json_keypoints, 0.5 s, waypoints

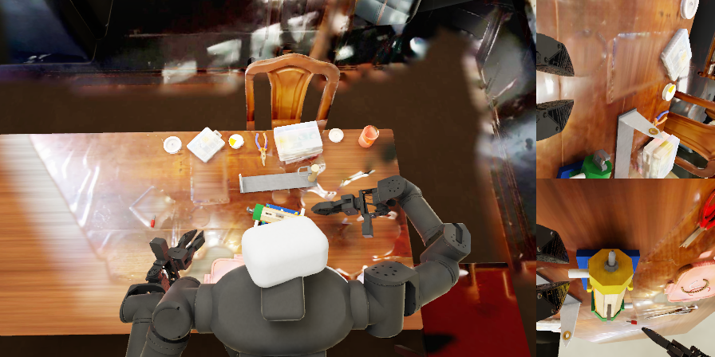R 329 -162 79, -1 88 -48, 14 48 87, 21. L 252 288 87, 75 -38 -55, -20 -91 35, 27. Camera 28 25 1325, 33 0 -94, -2 -100 0
{"right": {"points": [330.4, -266.9, 136.6, 326.6, -171.5, 61.0, 332.3, -152.0, 96.5]}, "left": {"points": [162.3, 333.3, 152.3, 247.4, 266.7, 95.2, 257.0, 309.7, 78.6]}}

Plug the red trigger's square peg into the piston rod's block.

{"right": {"points": [330.3, -266.9, 136.5, 326.5, -171.7, 60.7, 332.3, -151.8, 96.8]}, "left": {"points": [141.3, 502.2, 103.3, 244.5, 473.9, 43.8, 246.8, 521.9, 44.4]}}
